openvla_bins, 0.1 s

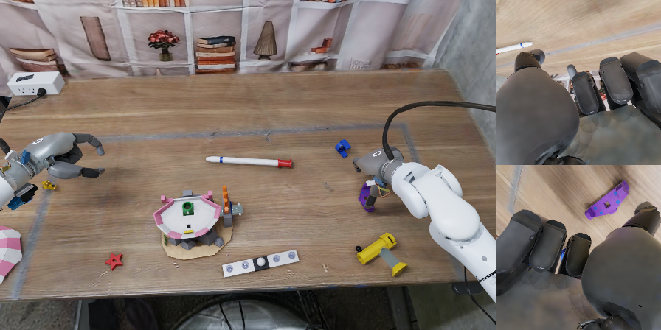R 305 58 940, 28 54 80, 1 83 -56, 91, tips -60 -113 233, -62 -224 232, -14 -138 140, 5 -143 133, 21 -150 124. L -351 -5 881, 49 38 79, -26 -80 55, 39, tips -68 144 222, -67 192 222, -32 150 130, -10 154 129, 2 168 110. Camera 875, 0 -57 -82

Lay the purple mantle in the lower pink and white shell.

130 129 129 128 128 129 252 128 128 128 128 128 128 128 128 128 128 128 128 128 128 128 128 128 128 128 128 128 110 128 128 128 128 128 128 128 128 128 128 128 128 128 128 128
